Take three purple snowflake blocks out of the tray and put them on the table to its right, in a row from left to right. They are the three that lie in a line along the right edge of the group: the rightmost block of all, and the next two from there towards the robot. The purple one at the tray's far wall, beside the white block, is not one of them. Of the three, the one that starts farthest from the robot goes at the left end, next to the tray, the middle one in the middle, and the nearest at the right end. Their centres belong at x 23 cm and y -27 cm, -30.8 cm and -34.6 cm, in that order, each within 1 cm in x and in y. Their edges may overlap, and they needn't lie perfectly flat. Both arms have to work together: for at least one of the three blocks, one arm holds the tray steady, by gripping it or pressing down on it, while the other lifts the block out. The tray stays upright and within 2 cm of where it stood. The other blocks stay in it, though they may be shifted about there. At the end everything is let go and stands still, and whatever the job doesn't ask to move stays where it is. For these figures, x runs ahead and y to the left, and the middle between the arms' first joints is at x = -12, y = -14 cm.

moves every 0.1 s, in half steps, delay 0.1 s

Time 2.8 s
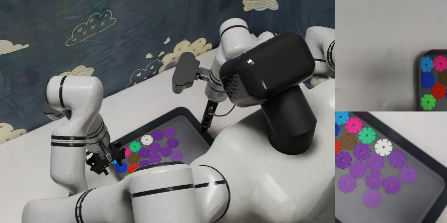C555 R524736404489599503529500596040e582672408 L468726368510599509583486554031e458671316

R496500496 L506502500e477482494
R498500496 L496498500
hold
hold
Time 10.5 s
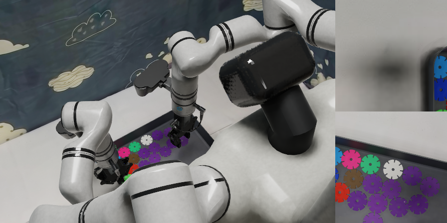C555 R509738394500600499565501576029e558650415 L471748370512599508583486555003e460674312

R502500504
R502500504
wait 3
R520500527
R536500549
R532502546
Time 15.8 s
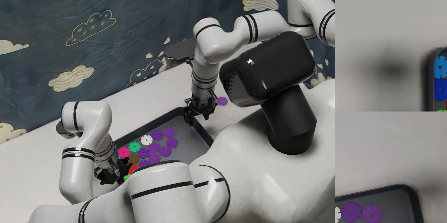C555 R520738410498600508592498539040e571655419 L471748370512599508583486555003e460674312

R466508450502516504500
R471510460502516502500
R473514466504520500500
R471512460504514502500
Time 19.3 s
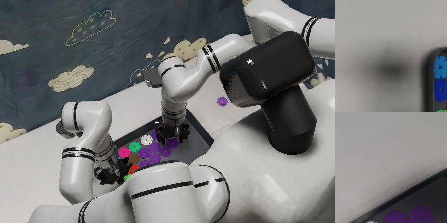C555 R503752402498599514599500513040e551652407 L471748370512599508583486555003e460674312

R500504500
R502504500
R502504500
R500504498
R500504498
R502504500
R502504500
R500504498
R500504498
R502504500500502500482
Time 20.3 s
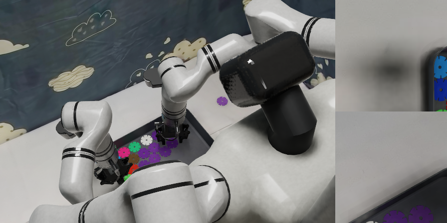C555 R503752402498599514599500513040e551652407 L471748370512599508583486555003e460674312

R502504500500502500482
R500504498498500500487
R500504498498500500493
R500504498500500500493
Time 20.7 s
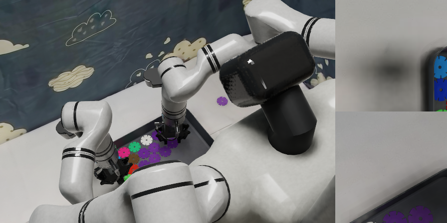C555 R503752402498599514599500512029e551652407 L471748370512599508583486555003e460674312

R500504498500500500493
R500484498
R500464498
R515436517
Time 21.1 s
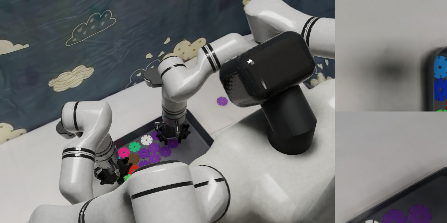C555 R503750402499599514599500512029e552651409 L471748370512599508583486555003e460674312

R531422536
R523452534
R507486517
hold
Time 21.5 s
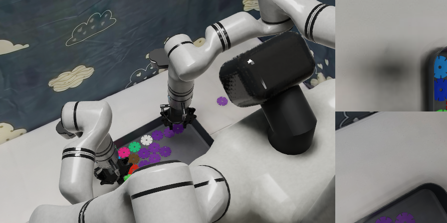C555 R507739406498599514599500512029e555645415 L471748370512599508583486555003e460674312

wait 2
R513498513500484500490
R524498524500468500490
R531498538500464500490
R529498536500464500490
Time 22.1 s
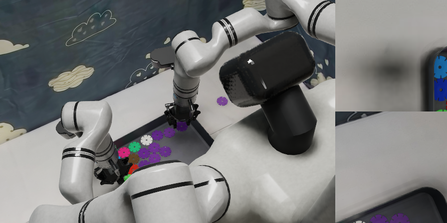C555 R510739408496599513596500528029e559644418 L471748370512599508583486555003e460674312

R531500536500464500490
R529502534500464500490
R531502536500464500490
R531502536500464500490
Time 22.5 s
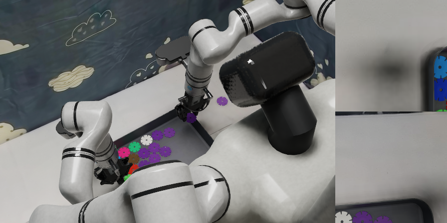C555 R515739415493599511584500554029e568642424 L471748370512599508583486555003e460674312

R531504536500464500490
R529504534500464500490e549502514
R531506532500464500490e549504512
R531510534500466502490
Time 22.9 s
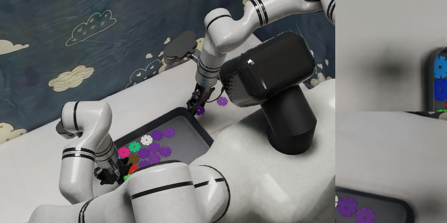C555 R521739421490599509565500576029e578641428 L471748370512599508583486555003e460674312

R529512532500464502490
R531516532500464500490
R528522530500472500490
R526526528500482500490
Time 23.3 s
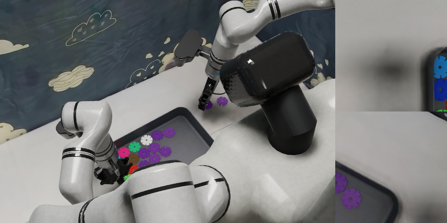C555 R526742427487599506542500591029e586641429 L471748370512599508583486555003e460674312

R522524520500488500490
R513522513
R508522505
R504522502
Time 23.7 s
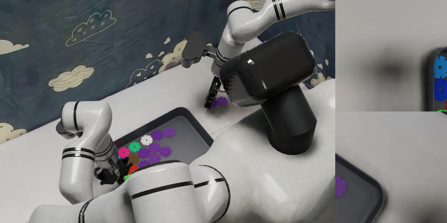C555 R530747431487599505535500594029e589643429 L471748370512599508583486555003e460674312

R502518502
R502516502
R502510500
R502510500
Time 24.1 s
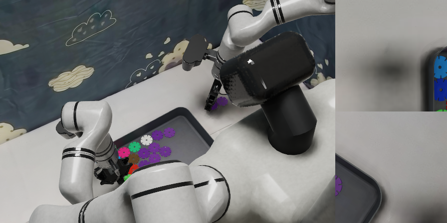C555 R530750432487599505535500594029e589644429 L471748370512599508583486555003e460674312

R500512500
R502514500
R500510500
R500504500
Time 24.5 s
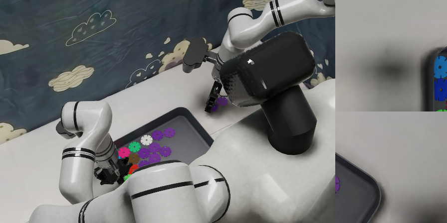C555 R531752432487599505535500594029e589646428 L471748370512599508583486555003e460674312

hold
hold
R500500500500500500514
R500498500500500500511
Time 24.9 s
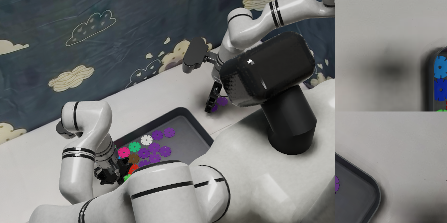C555 R531752432487599505535500594030e589646428 L471748370512599508583486555003e460674312

R500482498500500500508
R498466498
R487444493500498496500
R481432483500496494500
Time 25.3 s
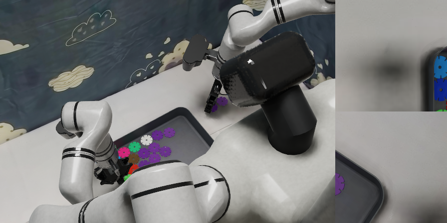C555 R531748431488599504535501594040e588643429 L471748370512599508583486555003e460674312

R459438467500494494500
R452450456499494492500
R446474444497494492500
R445492442497494492500
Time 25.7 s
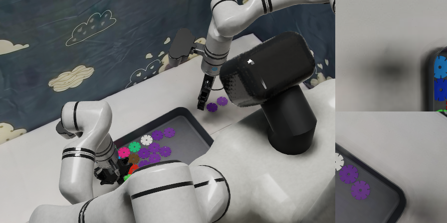C555 R523737424493600503533500595040e579638429 L471748370512599508583486555003e460674312

R460500455498494494500e448516478
R467512460498494496500e456522475
R472522470500496494500
R471522466498494496500
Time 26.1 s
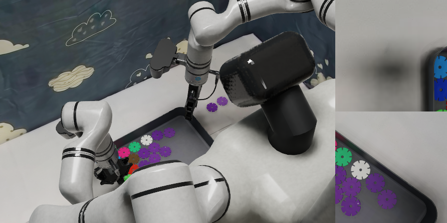C555 R515738416497600501530500595040e568640425 L471748370512599508583486555003e460674312

R478516472
R484518479500498496500
R489518487
R491516487
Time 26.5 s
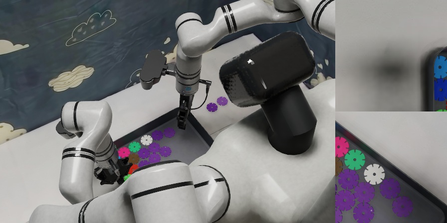C555 R511742412499600501528500596040e562643421 L471748370512599508583486555003e460674312

R493512492
R491512493500498500500
R492512495
R491512493
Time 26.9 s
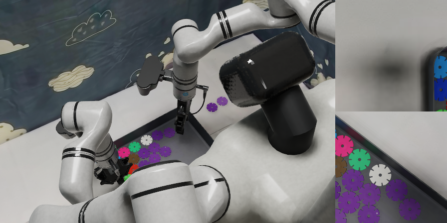C555 R510745410500600500528500596040e560644419 L471748370512599508583486555003e460674312

R494508494500498498500
R498504496
hold
hold
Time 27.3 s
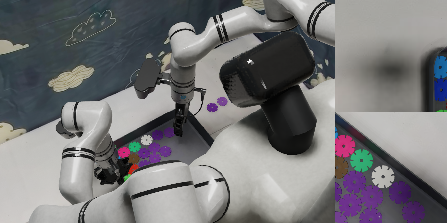C555 R509746409500600500527500596040e558645417 L471748370512599508583486555003e460674312

hold
R482506497
R468510498
R463510495
R473508494
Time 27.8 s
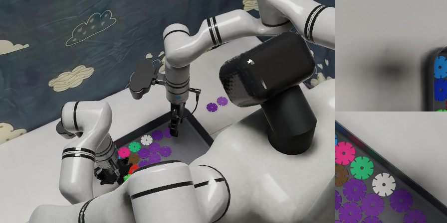C555 R506747410501600500527499596040e555646414 L471748370512599508583486555003e460674312

R482510495
R486512495
R488512495
R490512497
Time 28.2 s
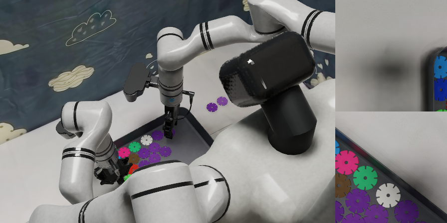C555 R503750409501600500527499596040e551647410 L471748370512599508583486555003e460674312

R494512498
R496514498
R496510498
R498506498
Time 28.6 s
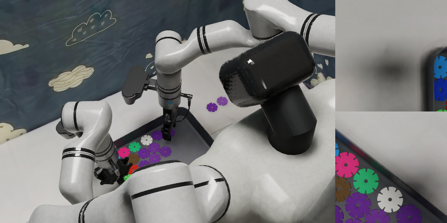C555 R502752409501600500527500596040e550648408 L471748370512599508583486555003e460674312

R498506498
R498504498
R498504498
R498506498
R498506498
R498506498
R498504498
R498504498
R498506498
R498506498
R498504498
R498504498
R498504498500500502482
R498506498500500502482
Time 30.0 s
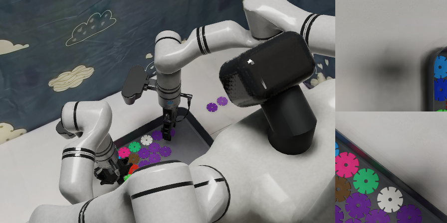C555 R502752409501600500527500596037e550649408 L471748370512599508583486555003e460674312

R500504500500500502488
R500504500500500500493
R500504502500500500493
R500504500500500500493
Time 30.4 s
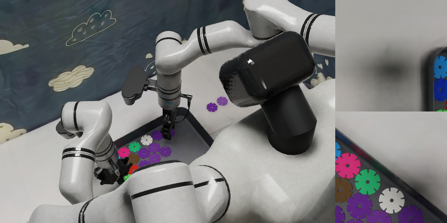C555 R501752409500600500527500596029e550648408 L471748370512599508583486555003e460674312

R500484500
R500464500
R520436521
R535418535
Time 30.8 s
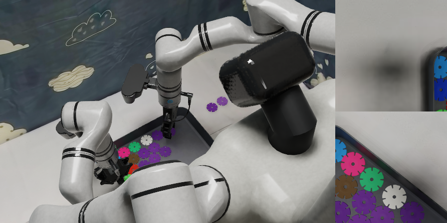C555 R502747408500600499526500597029e551646411 L471748370512599508583486555003e460674312

R527448534
R510484519
hold
hold
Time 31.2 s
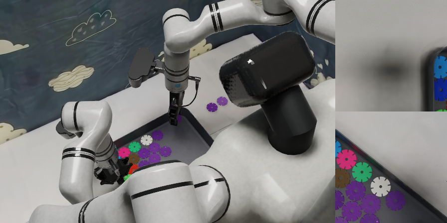C555 R506739412500600500527500596029e556641418 L471748370512599508583486555003e460674312

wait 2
R523492518500490500490
R545482535500480500490
R545484541502484500490
R545500541500484500490
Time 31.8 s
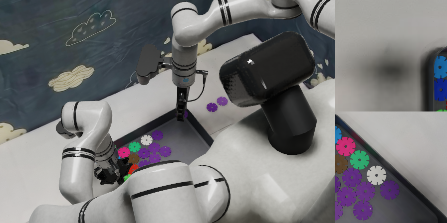C555 R511737415500600500518500598029e561640421 L471748370512599508583486555003e460674312

R551512542500478500490
R549514540502484498490
R534528529502486500490
R524540520500486500490
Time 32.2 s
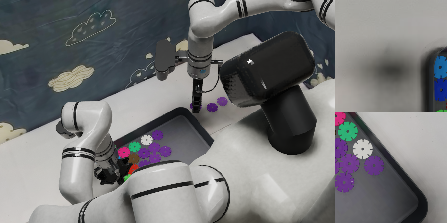C555 R520739423500600500504500600029e570640425 L471748370512599508583486555003e460674312

R523540516500490500490
R513530511500492500490
R508526505
R502524502
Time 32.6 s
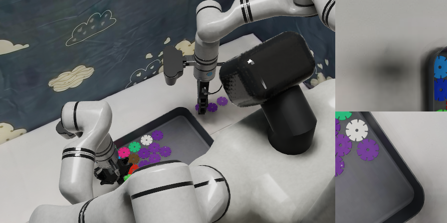C555 R524746426500600500497500600029e573644426 L471748370512599508583486555003e460674312

R502522500
R500520500e504520494
R500518500e504518494
R502516498
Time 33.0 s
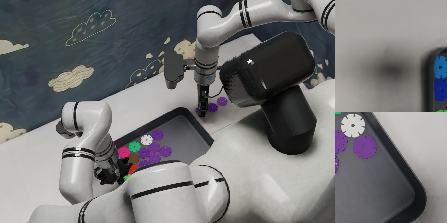C555 R524750426500600500497500600029e572646424 L471748370512599508583486555003e460674312

R500514500
R500514502
R500508500
hold
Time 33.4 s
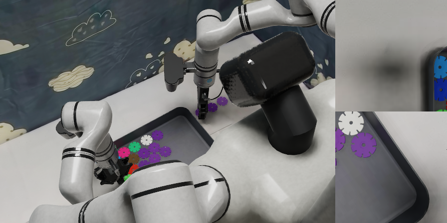C555 R524752426500600500497500600029e572648424 L471748370512599508583486555003e460674312

hold
hold
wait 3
R500500500500500500514 L500500500500500500529
R500498500500500500512 L500500500500500500529
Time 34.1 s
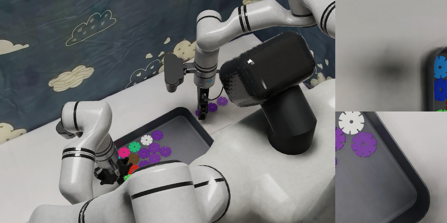C555 R524752426501600500497500600030e572648424 L471748370511599508583486555005e460674312

R502480500500502500508 L500494500500500500522
R504464500500506498500 L500490500500500500506
R510450499500520494500 L500478502
R516446495499530490500 L500470502
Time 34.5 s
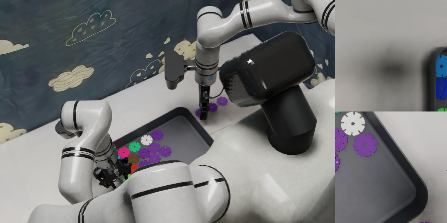C555 R525748425502600500502500600040e573646425 L470747369511599508583487555030e460673312

R525448492499534488500 L498460500
R531452490497534488500 L496454498
R527466490497524492500 L496458500
R518480495500516496500 L496470500
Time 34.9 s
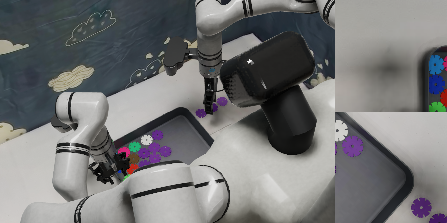C555 R531739423509600497525501597040e573641426 L469740369511599508582486555031e458671313

R514488495500512496500 L498478502
R512490497500508496500 L500482502
R510492495500508498500 L502484502
R508490495500508498500 L500484502
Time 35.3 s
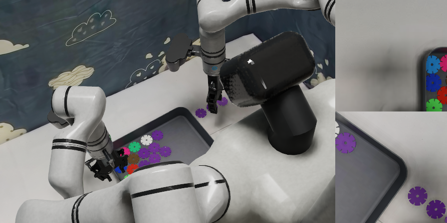C555 R533737422512599496533500594040e574640427 L469735369511599508583487555031e456670313

R510492497498508498500 L500484502
R508492497498508498500 L500484502
R506494498 L502490502
R502496498 L502496504
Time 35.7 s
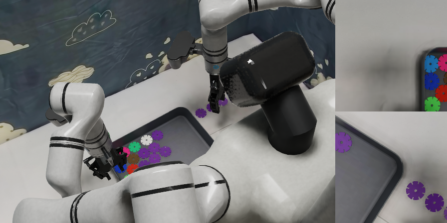C555 R535735421513599495538500593040e575639428 L469733368511599508583487555031e455669314

L502498502
L502498502
L502498502
L502498502
L502498502
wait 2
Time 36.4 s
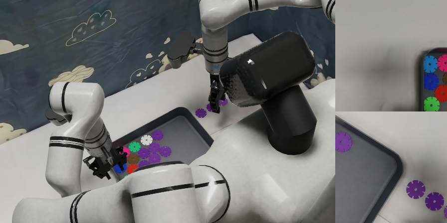C555 R535735421513599494538500592040e575639428 L469733369511599508583486555031e455669314

hold
hold
hold
hold
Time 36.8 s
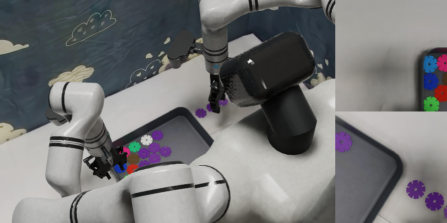C555 R535735421513599494538500592040e575639428 L469732369511599508583486555031e455669314

hold
hold
hold
hold
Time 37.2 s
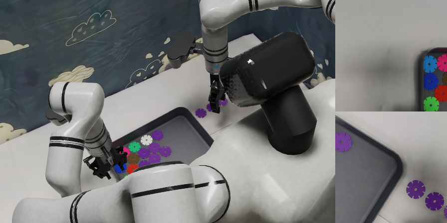C555 R535735421513599494538500592040e575639428 L469732369511599508583486555031e455669314

hold
hold
hold
hold
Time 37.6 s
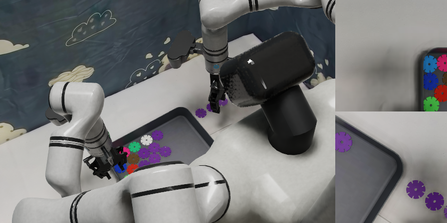C555 R535735421513599494538500592040e575639428 L469732369511599508583486555031e455669314

done
